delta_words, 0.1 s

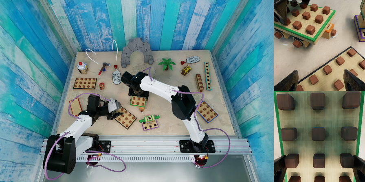R -3 859 462, 6 97 25, 98 -1 -20, 77. L -123 865 363, 80 52 32, 32 9 -94, 59. Camera 943, -2 87 49, 100 2 0

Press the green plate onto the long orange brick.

R left 2 down 6 away 1 tipaway 0 close 41 L right 0 open 1
